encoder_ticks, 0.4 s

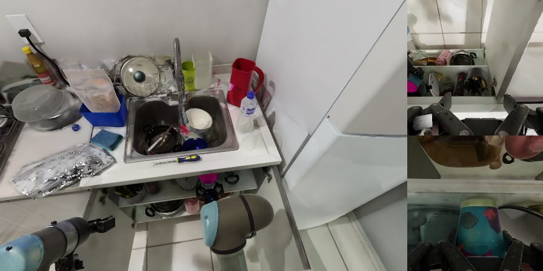R joints 97 -37 125 -251 -97 3, 614 -85 60, 95 0 -31, 0 100 0, 76. L joints 71 -126 112 -103 -83 -14, 376 309 422, 45 -2 -89, 3 100 0, 88. Camera 164 -3 1106, 58 -8 -81, -14 -99 0
3151,1624,3474,-803,940,2077,76,2860,616,3326,873,1102,1884,88

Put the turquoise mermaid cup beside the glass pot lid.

3151,1628,3473,-806,940,2077,36,2860,616,3326,873,1102,1884,88
